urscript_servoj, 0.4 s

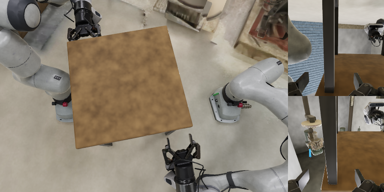R joints 31 -77 107 -106 -28 76 -75, -256 -120 361, 91 17 38, -18 98 -1, 88. L joints -15 3 0 -133 -34 47 -24, 140 289 375, -98 -17 5, 17 -99 -1, 87. Camera -314 17 1127, 28 1 -96, 1 -100 0
servoj([0.5413, -1.3448, 1.8644, -1.8518, -0.4858, 1.3197, -1.3142]) # right
rq_move(0) # right
servoj([-0.2626, 0.0511, 0.0060, -2.3156, -0.5986, 0.8255, -0.4135]) # left
rq_move(1) # left

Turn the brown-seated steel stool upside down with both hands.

servoj([0.5943, -1.3090, 1.8317, -1.9978, -0.5111, 1.4101, -1.2708]) # right
rq_move(36) # right
servoj([-0.2699, -0.1100, -0.0034, -2.4786, -0.6238, 0.8710, -0.4240]) # left
rq_move(35) # left
